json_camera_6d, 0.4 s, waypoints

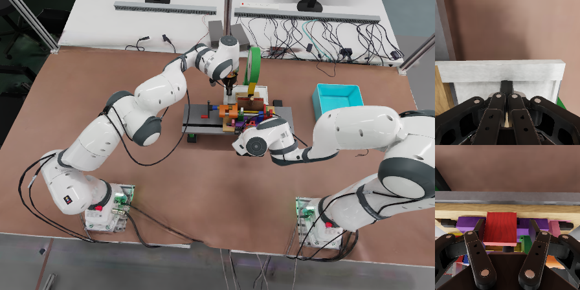R 153 -82 1073, 6 -25 97, -100 -4 5, 64. L 67 -282 1186, 6 38 92, 4 -93 37, 1. Camera 1113, 1 -41 -91
{"right": {"position": [0.153, -0.082, 1.073], "rotation": [-0.024, 0.966, 0.257, -0.998, -0.037, 0.049], "gripper": 0.064}, "left": {"position": [0.067, -0.282, 1.186], "rotation": [-0.997, -0.011, 0.073, 0.037, -0.926, 0.375], "gripper": 0.001}}

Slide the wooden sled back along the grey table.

{"right": {"position": [0.100, -0.084, 1.072], "rotation": [-0.026, 0.970, 0.240, -1.000, -0.029, 0.007], "gripper": 0.064}, "left": {"position": [0.013, -0.276, 1.188], "rotation": [-0.999, -0.044, -0.024, 0.031, -0.916, 0.400], "gripper": 0.000}}
